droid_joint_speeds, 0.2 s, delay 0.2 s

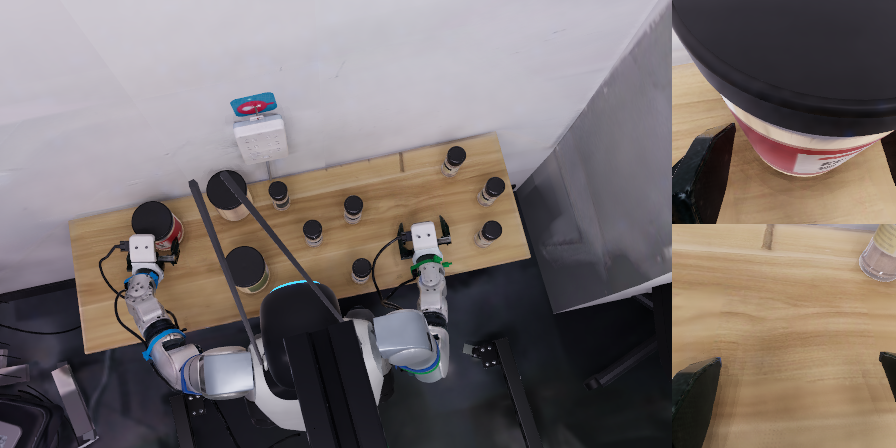R joints 3 -13 -10 19 5 -5 6, 245 -278 34, 87 -13 -48, -6 -99 15, 80. L joints -19 33 12 37 -12 9 -31, 323 294 59, 80 -19 -57, -23 -97 1, 72. Camera -51 -25 1507, 22 -5 -97, -21 -98 0

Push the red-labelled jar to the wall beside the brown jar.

[0.00, 0.00, 0.00, 0.00, 0.00, 0.00, 0.00, 0.00, -0.10, -0.10, -0.09, -0.05, 0.04, 0.08, 0.10, 0.12]
